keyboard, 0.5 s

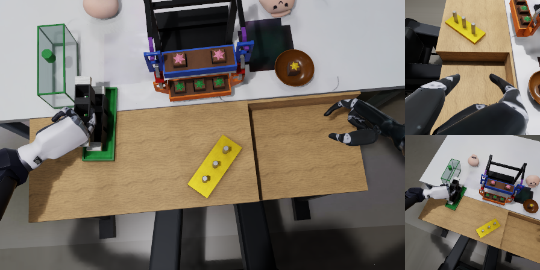R 285 843 222, -74 67 -10, -12 2 99, 41, tips -4 91 169, -5 150 186, -15 93 120, -33 96 122, -55 97 120. L -281 876 262, 1 50 87, 99 -10 5, 35, tips -1 107 159, -1 165 168, 8 104 106, 27 105 107, 46 109 109. Camera 1014, 0 97 23, 100 0 0

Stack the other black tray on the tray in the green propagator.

R> z5 L> d1 f16 w1 x35
